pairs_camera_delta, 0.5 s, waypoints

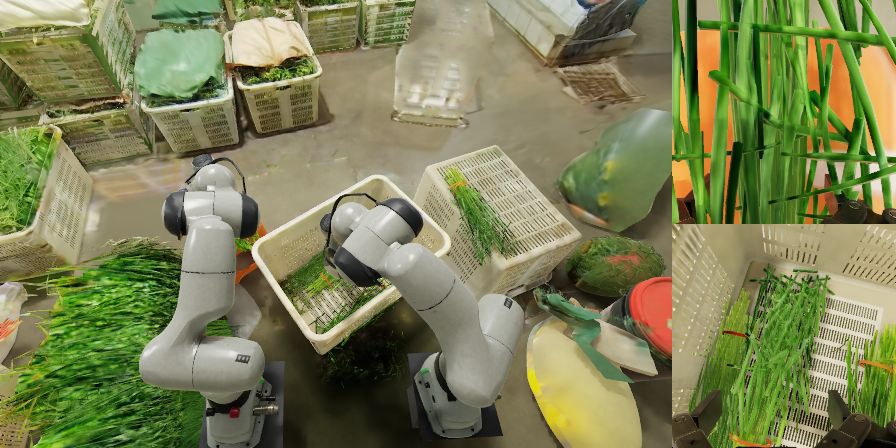R 56 100 1446, 23 31 92, 79 50 -36, 88. L -469 -29 1472, -5 52 85, 79 -50 35, 87. Camera 1144, 0 -56 -83

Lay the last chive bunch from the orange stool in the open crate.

R: position x=+0 y=-53 z=-61 rotation rx=-3.6 ry=-6.8 rz=-3.3 | L: position x=+1 y=-1 z=-1 rotation rx=+0.1 ry=+0.0 rz=+0.1 grip=-59
